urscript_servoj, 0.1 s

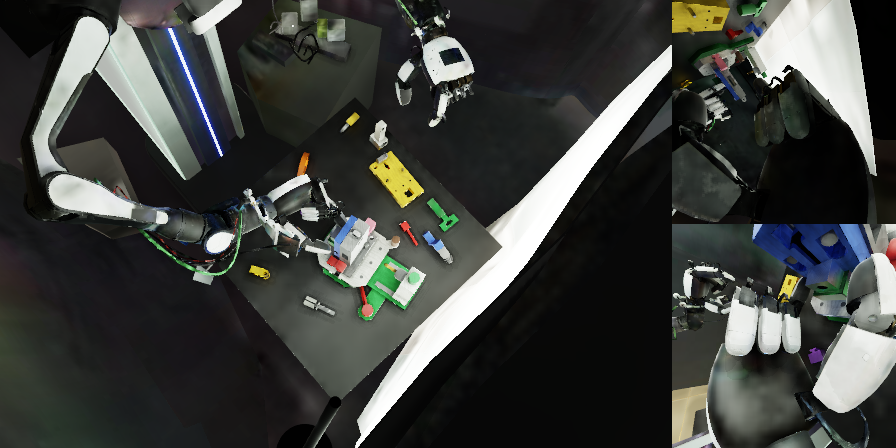R joints -44 -69 66 -43 45 -124, 475 -60 102, 72 17 -68, 20 -98 -3, 43, tips 36 109 71, 39 41 76, 22 74 5, 36 74 -9, 47 74 -25. L joints 71 -34 53 -15 -63 30, 419 240 146, 8 -88 -46, 98 -2 21, 59, tips 43 -115 77, 41 -30 81, 28 -73 16, 41 -70 3, 56 -67 -11. Camera 691 -271 1244, -19 19 -96, 70 71 0
servoj([-0.7611, -1.1981, 1.1606, -0.7564, 0.7821, -2.1676]) # right
rq_move(138) # right
set_thumb([0.036, 0.109, 0.071]) # right
set_index([0.039, 0.041, 0.076]) # right
set_middle([0.022, 0.074, 0.005]) # right
set_ring([0.036, 0.074, -0.009]) # right
set_little([0.047, 0.074, -0.025]) # right
servoj([1.2427, -0.5880, 0.9279, -0.2690, -1.0969, 0.5304]) # left
rq_move(97) # left
set_thumb([0.043, -0.115, 0.077]) # left
set_index([0.041, -0.030, 0.081]) # left
set_middle([0.028, -0.073, 0.016]) # left
set_ring([0.041, -0.070, 0.003]) # left
set_little([0.056, -0.067, -0.011]) # left

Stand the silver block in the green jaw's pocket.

servoj([-0.7801, -1.2198, 1.1801, -0.7439, 0.8025, -2.1850]) # right
rq_move(123) # right
rq_move(88) # left
set_thumb([0.043, -0.114, 0.077]) # left
